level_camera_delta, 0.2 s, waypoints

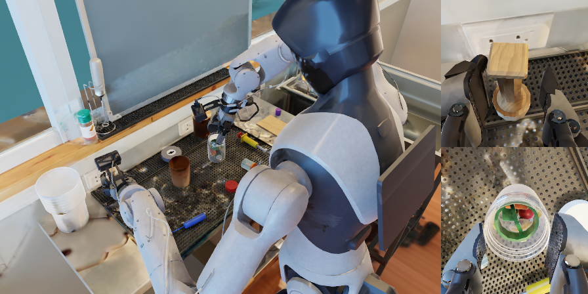R -13 784 989, -36 93 -10, -26 0 96, 55. L -335 819 824, -54 31 78, 82 -2 58, 43. Camera 903, 0 64 77, 100 0 0

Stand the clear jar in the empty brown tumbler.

R489447491500498501459 L500500500500500500501
